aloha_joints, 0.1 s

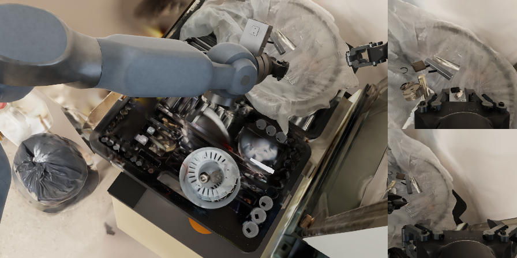R joints -102 -71 45 86 128 -28 3, 674 -265 231, 54 -8 -84, 43 -83 36, 103. L joints 155 78 -98 -70 -133 4 -26, 691 -127 54, 61 -43 -67, -28 -90 33, 29. Camera 143 51 870, 36 -4 -93, 29 -95 15
[2.702, 1.354, -1.717, -1.225, -2.315, 0.072, -0.462, 0.28, -1.776, -1.235, 0.791, 1.509, 2.230, -0.487, 0.053, 1.00]

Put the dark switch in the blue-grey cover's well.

[2.711, 1.367, -1.713, -1.200, -2.310, 0.075, -0.454, 0.28, -1.776, -1.235, 0.791, 1.509, 2.230, -0.487, 0.053, 1.00]
